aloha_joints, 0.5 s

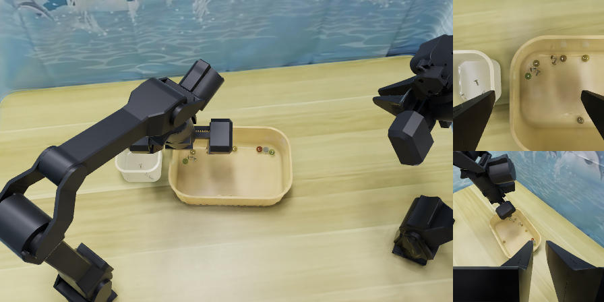R joints -8 48 91 -80 1 0, 120 -185 374, 55 57 -61, 72 -69 1, 13. L joints 3 88 66 -55 -8 -35, 238 101 110, 27 -6 -96, -18 -98 2, 86. Camera -226 89 935, 47 -7 -88, -16 -99 -1
[0.061, 1.534, 1.154, -0.955, -0.148, -0.602, 1.00, -0.146, 0.843, 1.589, -1.401, 0.021, 0.006, 0.15]

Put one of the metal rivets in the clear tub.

[0.029, 1.567, 1.134, -0.933, -0.151, -0.635, 1.00, -0.156, 0.864, 1.589, -1.402, 0.013, 0.005, 0.17]
